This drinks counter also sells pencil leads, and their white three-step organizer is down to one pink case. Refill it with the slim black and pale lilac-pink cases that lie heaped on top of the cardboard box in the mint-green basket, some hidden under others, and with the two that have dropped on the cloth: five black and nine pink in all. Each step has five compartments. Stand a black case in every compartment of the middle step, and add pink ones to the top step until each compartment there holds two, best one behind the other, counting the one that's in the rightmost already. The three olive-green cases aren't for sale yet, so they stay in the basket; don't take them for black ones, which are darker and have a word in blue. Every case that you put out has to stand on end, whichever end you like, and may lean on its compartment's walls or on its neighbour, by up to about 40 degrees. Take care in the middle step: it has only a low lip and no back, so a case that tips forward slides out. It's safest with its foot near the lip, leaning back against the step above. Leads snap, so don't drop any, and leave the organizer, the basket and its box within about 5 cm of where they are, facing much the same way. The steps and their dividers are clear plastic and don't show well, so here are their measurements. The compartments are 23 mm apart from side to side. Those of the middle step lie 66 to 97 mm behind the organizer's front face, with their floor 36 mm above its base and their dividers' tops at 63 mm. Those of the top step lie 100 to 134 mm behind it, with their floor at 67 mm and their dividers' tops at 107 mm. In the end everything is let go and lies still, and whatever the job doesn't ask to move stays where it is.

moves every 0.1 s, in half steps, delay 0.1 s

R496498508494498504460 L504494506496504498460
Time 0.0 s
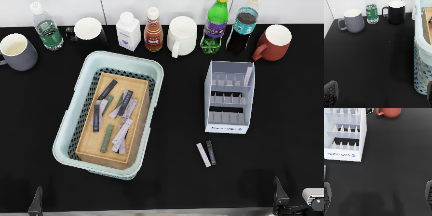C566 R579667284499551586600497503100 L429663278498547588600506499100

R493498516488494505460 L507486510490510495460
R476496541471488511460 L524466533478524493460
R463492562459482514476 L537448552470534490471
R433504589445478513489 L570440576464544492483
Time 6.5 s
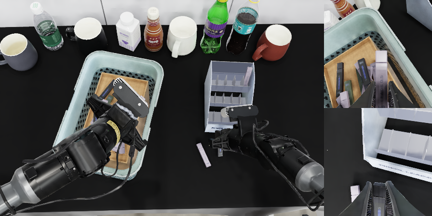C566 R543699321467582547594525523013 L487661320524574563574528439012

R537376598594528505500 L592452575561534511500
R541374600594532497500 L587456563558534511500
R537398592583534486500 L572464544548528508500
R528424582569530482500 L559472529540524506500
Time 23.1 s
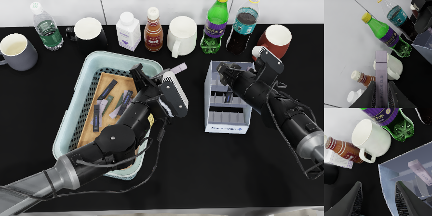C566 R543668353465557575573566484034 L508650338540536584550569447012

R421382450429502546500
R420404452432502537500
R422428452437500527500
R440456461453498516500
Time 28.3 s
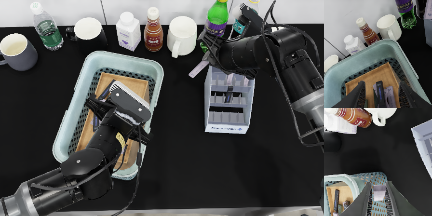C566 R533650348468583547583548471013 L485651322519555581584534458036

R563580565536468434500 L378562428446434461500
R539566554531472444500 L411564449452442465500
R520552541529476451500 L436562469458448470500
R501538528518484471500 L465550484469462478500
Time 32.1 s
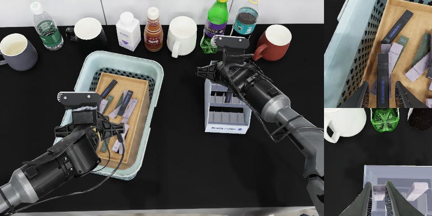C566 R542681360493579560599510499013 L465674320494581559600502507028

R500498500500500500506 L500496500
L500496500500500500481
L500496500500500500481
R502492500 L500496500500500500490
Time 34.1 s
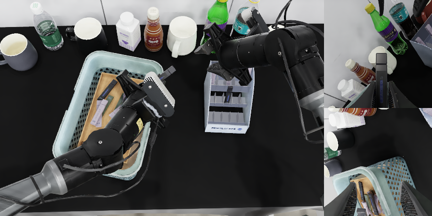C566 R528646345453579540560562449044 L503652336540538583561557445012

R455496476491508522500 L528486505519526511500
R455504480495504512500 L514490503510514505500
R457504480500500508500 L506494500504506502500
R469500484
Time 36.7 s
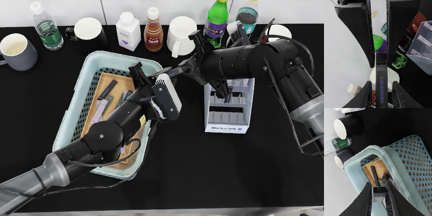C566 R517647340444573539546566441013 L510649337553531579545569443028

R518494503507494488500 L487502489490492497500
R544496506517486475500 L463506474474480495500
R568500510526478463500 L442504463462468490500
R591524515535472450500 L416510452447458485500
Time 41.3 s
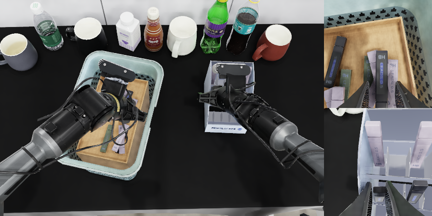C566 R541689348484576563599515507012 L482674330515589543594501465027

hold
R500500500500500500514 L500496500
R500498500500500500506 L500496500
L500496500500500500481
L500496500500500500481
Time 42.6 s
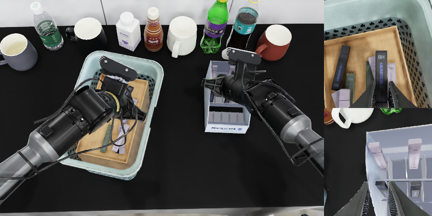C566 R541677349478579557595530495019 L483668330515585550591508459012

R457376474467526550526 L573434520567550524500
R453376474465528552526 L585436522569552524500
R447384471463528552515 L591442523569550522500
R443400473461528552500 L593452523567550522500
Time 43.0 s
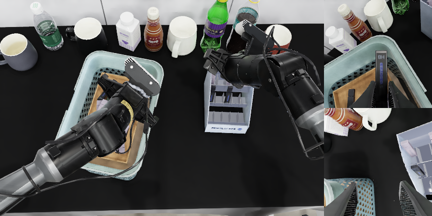C566 R535655347465579550581552474044 L493656334523565573574537444012

R441432473461526550500 L581468518559544521500
R443454475463526548500 L569478514551540519500
R445484477472518537500 L548488506535528512500
R445502479479512527500 L534496502524520509500
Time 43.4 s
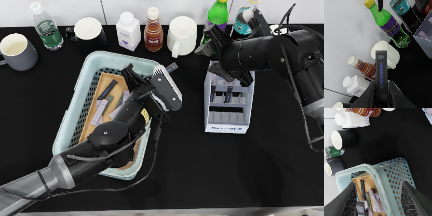C566 R528644344453577544561564453045 L504650337534544583557561445012

R447512481487504515500 L522502499512512505500
R449518483493502510500 L514506497504506502500
R457518486496500506500 L510510497
R466516490 L506512496
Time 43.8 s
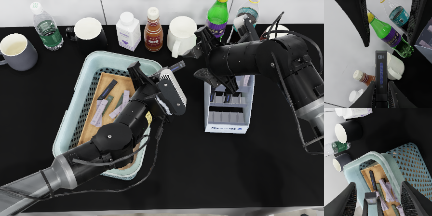C566 R520645341447574540550566444045 L507648338540536584550568447012

R480510495 L506512496
R488506497 L506510496
R492506498 L506508496
R492506498 L506506496
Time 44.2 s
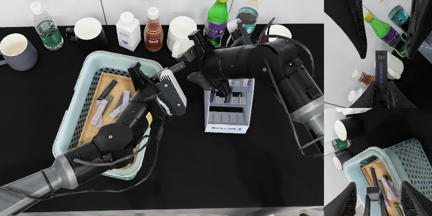C566 R517646340446574540549566444045 L508649338540536584550568447012

R492504498 L504504498
R494504498
R496504500
hold
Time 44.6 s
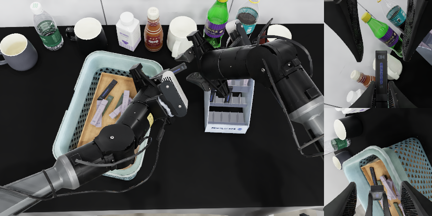C566 R517646340446574540549566444045 L508650338540537584550568446012

hold
hold
hold
hold
R498498500500498500464
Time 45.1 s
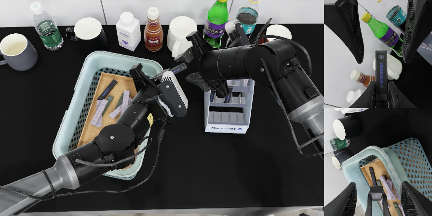C566 R516646340446574539550566444045 L508650338540537584550568446012

R498500500500498500464
R500498500500500500478
L496496502
L496496502
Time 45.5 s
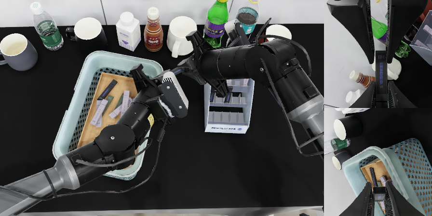C566 R516646340446574540550566444013 L509650337541537584549568446012

L498498502
R500500498500500500506 L498498500500500500524
L496496500500500500524
R508498500502498492500 L490498495496496498515
R516496503505496486500 L485498489490494495500
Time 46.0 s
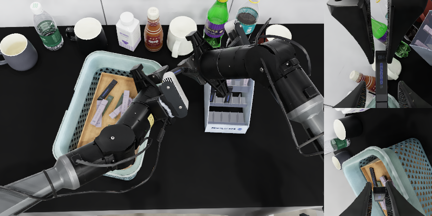C566 R516646340446574540550566444013 L509650337541537584549568446035

R546502508510490466500 L462502466476484491500
R569510516517486451500 L443504443463474486500
R603538519522482433500 L417512412449464481500
R625562523524478423500 L402522389441460479500
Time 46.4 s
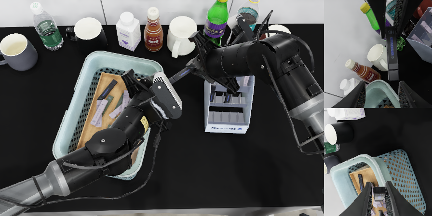C566 R521646340455579540561561449013 L505650334538543582556560443036

R639586523526478417500 L394534376437458479500
R645598520526476415500 L393542372435458479500
R631596523530476417500 L406552383433458476500
R617592526532476420500 L417560394433456476500
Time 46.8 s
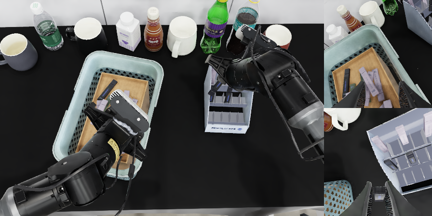C566 R544663343491588547591527467013 L487654313525567570578529444036

R585570526530476429500 L442562423439462479500
R557550525527478437500 L463560448447466481500
R531530522520486463500 L479546473463476488500
R517526519513492481500 L489534485474484491500
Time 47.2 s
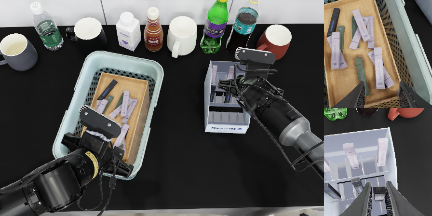C566 R558675345517580557598494480013 L478661302521582553589506455036

R507518512506496494500 L494518492486492495500
R502512506 L496512496492496498500
R502506504 L500506496
R502506502 L500506498
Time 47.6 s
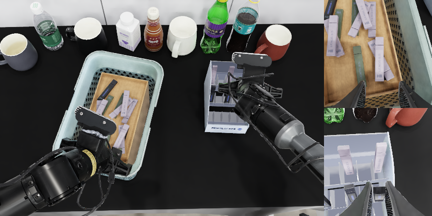C566 R560677347520576562598487483013 L477665300521586546592498461036

R502506502 L500506498
R502506502 L500506498
R502504502 L500504498
hold
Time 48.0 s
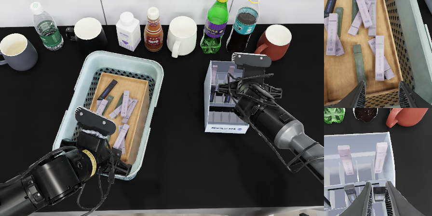C566 R560678348520576562598487483013 L477665300521587545592497462036

hold
hold
hold
R502504500 L504502506500500502491
R504508500496502500500 L505506512500500502491
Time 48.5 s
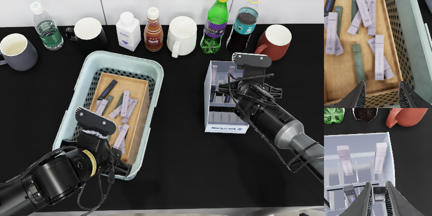C566 R560678348520576562598487483013 L477665300521587545592497462034

R506510500 L510514531498500506495
R506510500494502500500 L518518547498500508500
R504510500 L520526545498502508500
R504512500494500500500 L518530537498502506500
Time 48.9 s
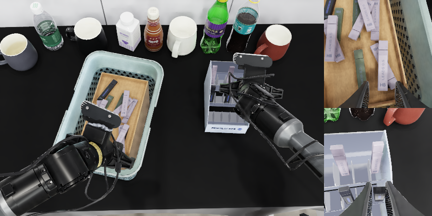C566 R561680348522576561597487482013 L478669304517588543593500463028

R500522500 L513526523
R496534498 L509522513
R496542498 L504518504
R496542498 L502520500
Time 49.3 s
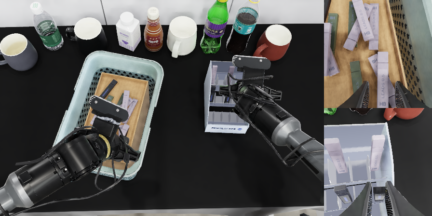C566 R562683348522578559597486483013 L479673308516589543593501462028

R496526500 L500514502
R498512500 L500508502
L500504502
hold
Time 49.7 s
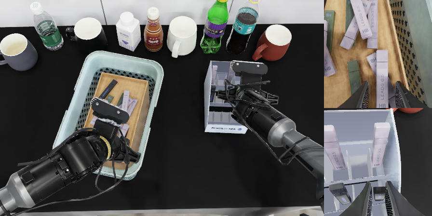C566 R562688348522578559597486483013 L479675308517589542592501462028

hold
hold
hold
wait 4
R500498500500500500514 L500500502500500500481
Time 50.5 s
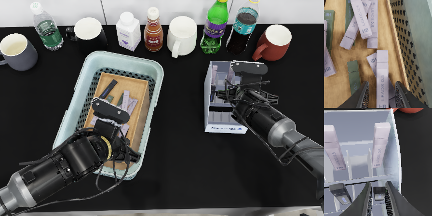C566 R562688348522578559597486483013 L479675308516589542592501462028

R500498500500500500506 L500500500500500500481
L500500500500500500490
hold
R498486502 L500486500
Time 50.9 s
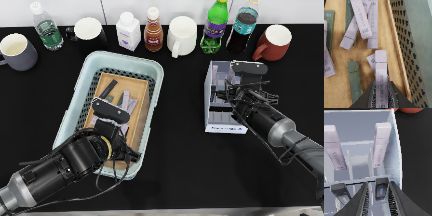C566 R561688348522578559597486483019 L479675308516589542592501462012

R498474504 L500474500
R490454501495506516500 L506456508516512505505
R484440495490510532500 L511442517531524512500
R461414488485516553500 L534428540551536517500
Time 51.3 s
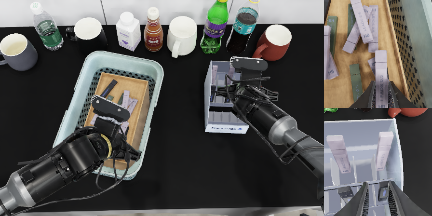C566 R560686349521578559598487483019 L480673309516589544592502462012

R443394481482520567500 L553416563563544519500
R421378478480520571500 L578412586569548518500
R409372477480518571500 L595418599571550520500
R399374477480518571526 L603426600569552522500
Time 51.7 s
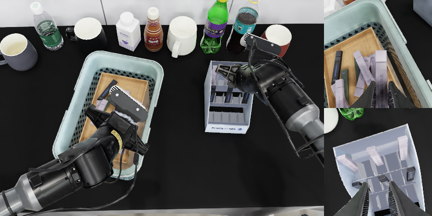C566 R550668347496587550593521470019 L488662320520571567579529446012

R393380476478518571526 L605430594569552522500
R393400476476520573514 L586440573561544517500
R393416476474520577500 L567450554553536513500
R407446479476518569500 L542462532538524508500
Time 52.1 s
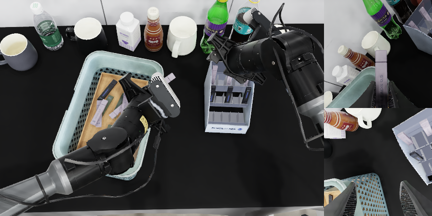C566 R534648345468584544574551456044 L504654334534548581557558441012

R421472482481516561500 L525470517526516503500
R435496485488510539500 L510482509514508501500
R441508485495506522500 L502490504506502500500
R451504485501502510500 L498496504
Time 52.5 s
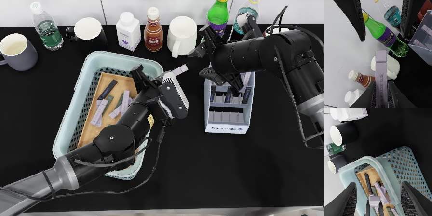C566 R522646342449577538553564444044 L509650337541538583549568445012

R461500486504502506500 L498496502
R478496495 L498496502
R490492497 L496496502
R496490500 L496496502
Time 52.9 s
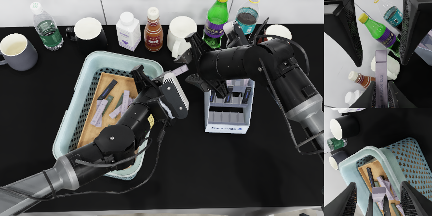C566 R516647340447576538551564443044 L509650337541537583549568445012

R498490500 L496496502
R498490500 L496496502
R500490500 L498496502
R500492500 L498496502
R500494498 L500496500
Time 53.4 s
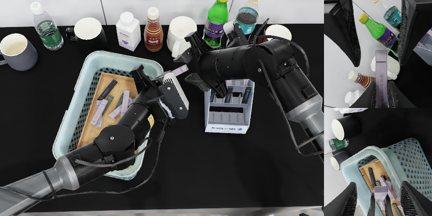C566 R516647340447575539550565444044 L509650337541537583549568445012

hold
L500496500
L500496500
hold
R498500500500498500465
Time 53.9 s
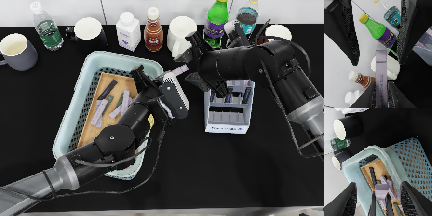C566 R516646340446574540550566444044 L509650337541537583549568445012

R498500500500498500464
R500500500500498500478
hold
hold
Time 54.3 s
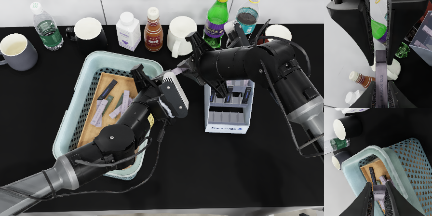C566 R516646340446574540550566444013 L509650337541537583549568445012

hold
R498500500500498500506 L498500500500500500525
L498500500500500500525
R506498502500498494500 L492500496496496498515
R514496507503496488500 L487502489492490496500
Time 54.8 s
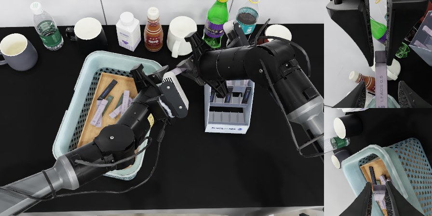C566 R516646339446574540551566445013 L509650337541537583549568445036

R537500518509490472500 L465504474479476487500
R561508529514484457500 L450506459469464480500
R586528547521478441500 L433514446457452472500
R603542557524476429500 L419522442450444467500
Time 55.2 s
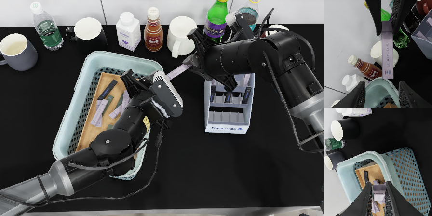C566 R519644341451577540560564452013 L504651335534542584558561446036

R609562566526472423500 L415530441446438465500
R607574570528472423500 L419538444444438465500
R593582567528472423500 L430548452446438465500
R579584564528472425500 L440556463446440465500
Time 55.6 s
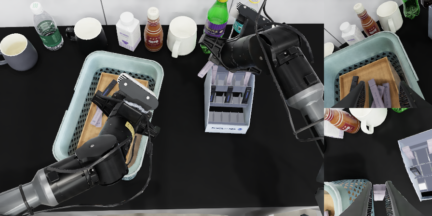C566 R537653351478585548590537475013 L489656325512564576587530460036

R555570553525474435500 L457556478454446470500
R536556542523478443500 L471554488459452474500
R517542529516484465500 L488542495471466480500
R507534522509492480500 L498536500479476487500
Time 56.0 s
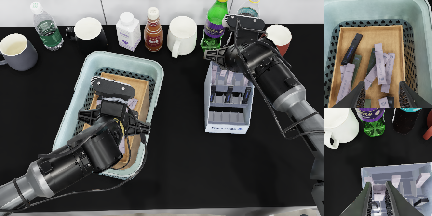C566 R546664358499583556599508490013 L481662321504579562598509482036

R503522514504498492500 L502522500488488493500
R501514510 L502514502494494498500
R502508506 L502508502
R502508504 L502506502
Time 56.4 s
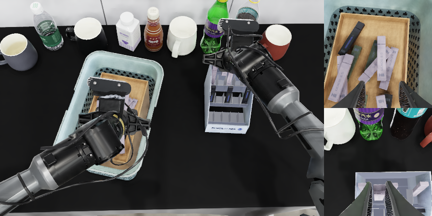C566 R546667360502581559600501495013 L481666321503583555600502491036

R502508504 L502506500
R502508504 L502508500
R500506504 L502506500
R500504502 L500504500
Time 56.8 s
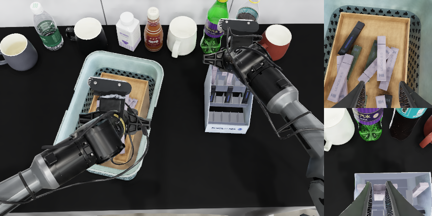C566 R547668360503581559600500495013 L481667321503584555600502492036

hold
hold
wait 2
R498510500502500500500 L501504512498500500491
R498518500 L501508522496500500491
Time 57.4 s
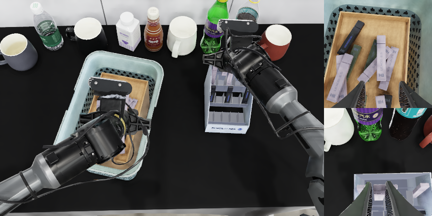C566 R547668361503581559600500494013 L481667321503584554600502492034

R498528500 L504516542494502502495
R500530500 L507520558494502500500
R500542498 L509526549
R500550498 L511530529498504498500
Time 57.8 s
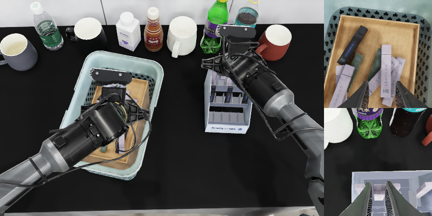C566 R546673360504580560600500494013 L480670328500586550600503495028

R500546500 L509526513
R500538500 L508524504
R500520502 L506518500
R500508502 L506512500
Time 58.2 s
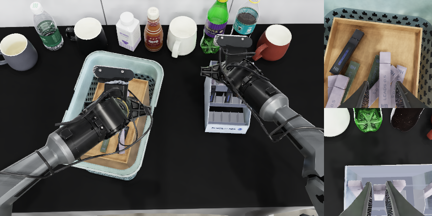C566 R547680360504580560600500494013 L481674330501587550600502494028

L504506502
L504504502
L504504502
L504504500
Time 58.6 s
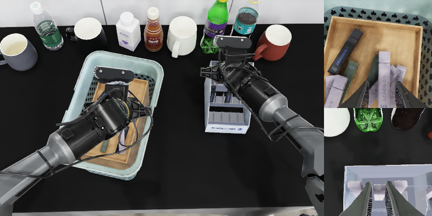C566 R546681360503580560600500494013 L481675330501587550600502494028

L502504500
hold
hold
hold
